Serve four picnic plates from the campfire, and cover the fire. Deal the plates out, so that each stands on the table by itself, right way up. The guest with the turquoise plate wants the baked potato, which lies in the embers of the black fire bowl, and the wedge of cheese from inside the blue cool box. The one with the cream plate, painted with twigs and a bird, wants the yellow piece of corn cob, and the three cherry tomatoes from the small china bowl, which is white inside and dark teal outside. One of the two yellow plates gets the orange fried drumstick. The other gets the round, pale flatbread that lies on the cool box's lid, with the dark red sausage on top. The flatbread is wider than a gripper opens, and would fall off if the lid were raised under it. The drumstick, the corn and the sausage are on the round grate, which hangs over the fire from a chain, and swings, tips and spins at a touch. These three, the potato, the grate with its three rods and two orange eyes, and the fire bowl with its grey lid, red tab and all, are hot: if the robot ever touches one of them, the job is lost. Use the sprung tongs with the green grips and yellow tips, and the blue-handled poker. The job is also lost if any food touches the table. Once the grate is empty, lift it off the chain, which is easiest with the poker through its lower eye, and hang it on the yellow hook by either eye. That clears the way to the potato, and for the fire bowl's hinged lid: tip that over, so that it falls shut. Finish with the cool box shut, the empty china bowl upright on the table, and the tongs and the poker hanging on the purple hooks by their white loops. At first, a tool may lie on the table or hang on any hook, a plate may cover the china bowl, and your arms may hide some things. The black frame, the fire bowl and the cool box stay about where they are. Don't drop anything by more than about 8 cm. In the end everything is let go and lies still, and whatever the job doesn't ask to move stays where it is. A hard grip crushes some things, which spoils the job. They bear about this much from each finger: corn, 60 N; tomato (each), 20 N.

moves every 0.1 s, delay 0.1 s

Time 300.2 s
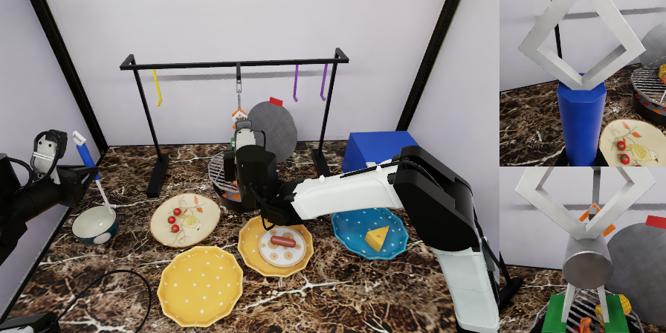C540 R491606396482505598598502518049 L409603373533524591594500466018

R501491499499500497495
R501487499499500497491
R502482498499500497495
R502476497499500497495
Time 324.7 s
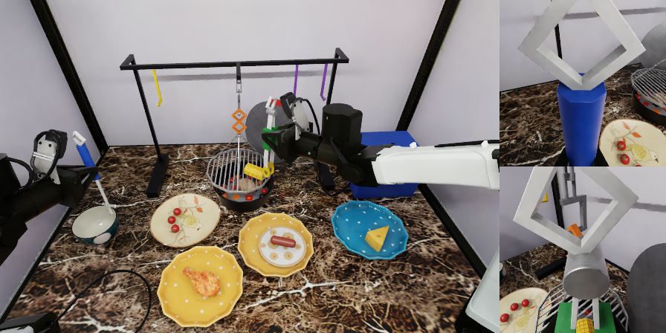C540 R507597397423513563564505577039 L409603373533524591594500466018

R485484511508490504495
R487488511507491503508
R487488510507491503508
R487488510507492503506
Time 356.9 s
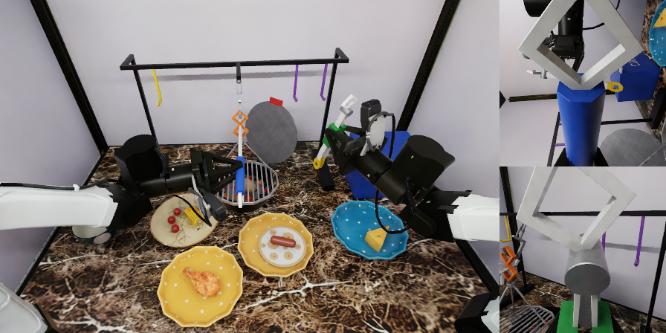C540 R543585382451485586587500550031 L493595363597498522500599512018

L501501497
L501500497
L501500498
hold
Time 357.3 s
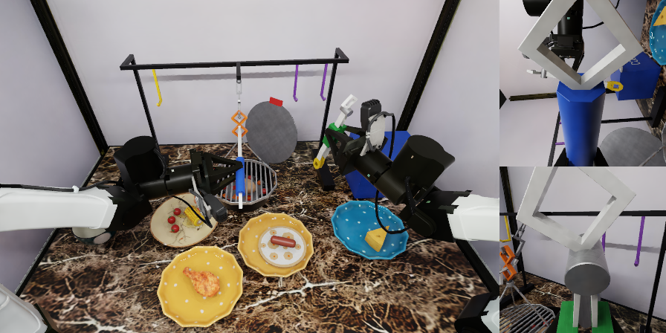C540 R543585382451485586587500550031 L493595363597497523500599513018

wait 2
L500500504
L500500508
L500500512
L500500515
L501500517
L501500521
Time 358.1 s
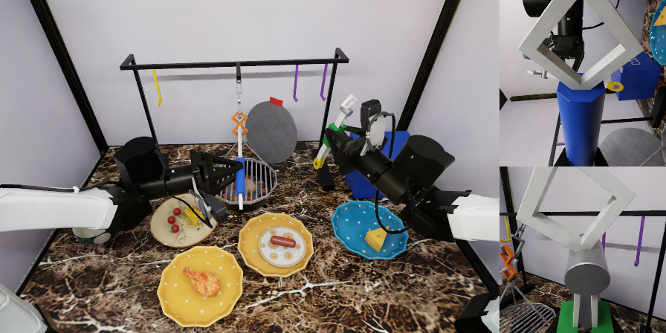C540 R543585382451485586587500550031 L493595363597497523500599513018

L502500521
L502500520
L501500518
L501501517
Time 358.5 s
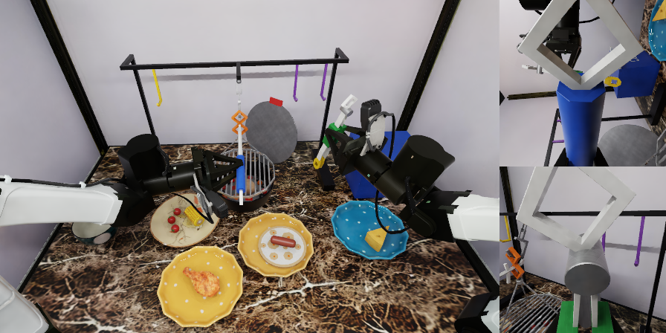C540 R543585382451485586587500550031 L493597367597498524499599513018

L501501516
L502502516
L502503516
L501504517
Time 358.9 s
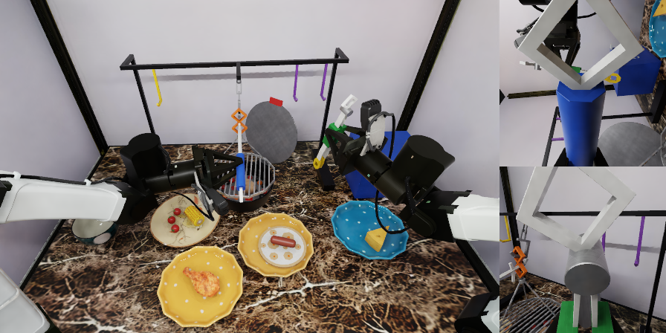C540 R543585382451485586587500550031 L493597369597497524500599513018

L501503514
L501502512
L501502509
L502502509
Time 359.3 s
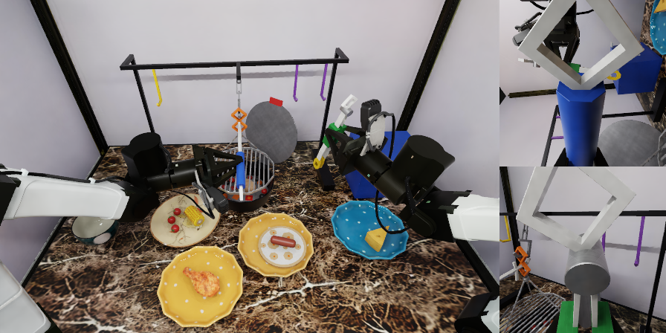C540 R543585382451485586587500550031 L493598371597496524500599514018

L502502509
L502502509
L501502508
L500501504
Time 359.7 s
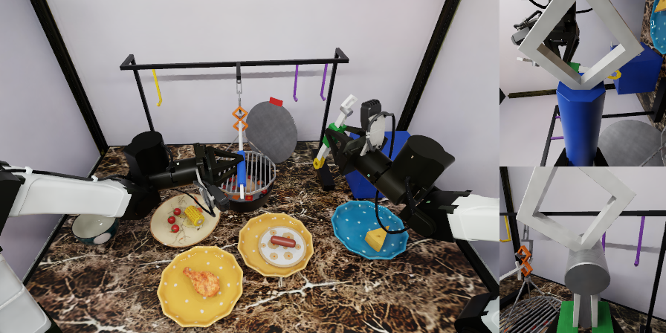C540 R543585382451485586587500550031 L493598372597496523500599514018

hold
hold
hold
hold
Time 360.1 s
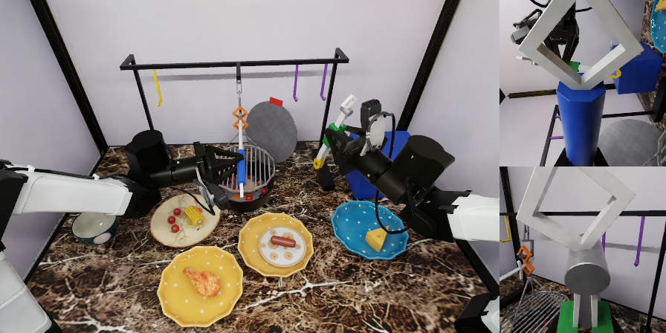C540 R543585382451485586587500550031 L493598373597496523500599514018

hold
hold
hold
hold
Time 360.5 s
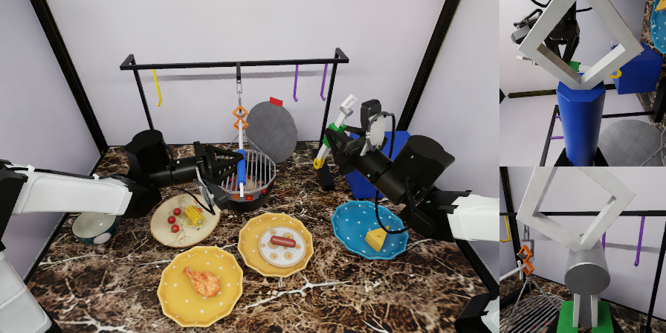C540 R543585382451485586587500550031 L493598373597496523501599514018

hold
hold
hold
hold
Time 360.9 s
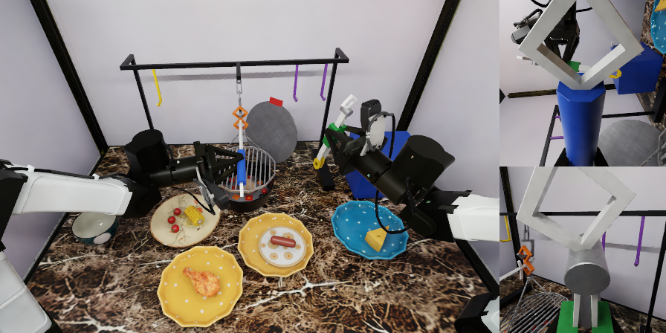C540 R543585382451485586587500550031 L493598373597496523500599514018

hold
hold
hold
hold
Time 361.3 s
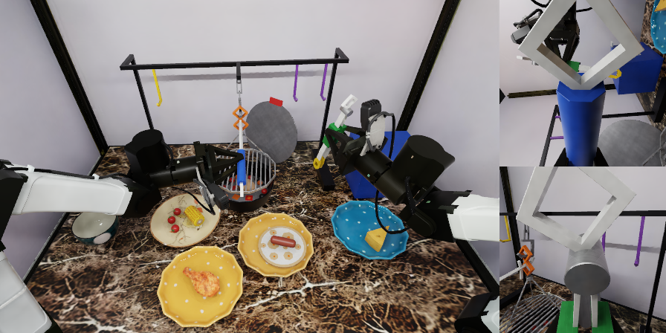C540 R543585382451485586587500550031 L493598373597496523500599514018

hold
hold
hold
hold
